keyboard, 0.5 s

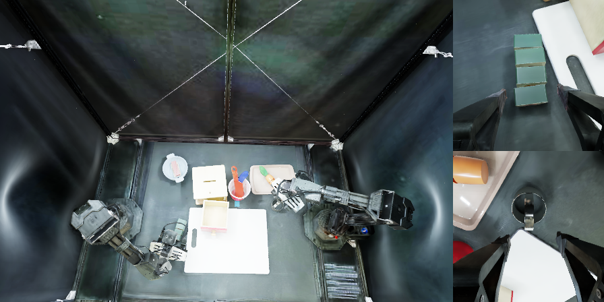R 266 1132 295, 0 100 1, 63 1 -78, 51. L -190 1205 153, 19 70 69, 96 0 -27, 60. Camera 1241, 2 90 43, 100 -2 0

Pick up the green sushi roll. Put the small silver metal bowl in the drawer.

R> f35 w2 L> f5
